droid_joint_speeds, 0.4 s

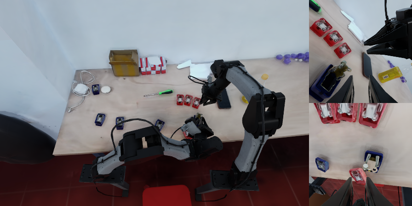R joints 11 115 99 -77 -22 19, 352 -178 129, -13 35 -93, -17 -93 -33, 19. L joints -79 129 78 21 -67 -81, 253 -160 119, 97 -15 -19, 6 -61 79, 22. Camera -111 48 849, 53 3 -85, 5 -100 -1

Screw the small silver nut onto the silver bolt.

[0.00, 0.00, 0.00, 0.00, 0.00, 0.00, 0.81, 0.00, 0.00, -0.01, -0.01, 0.00, 0.00, 0.77]
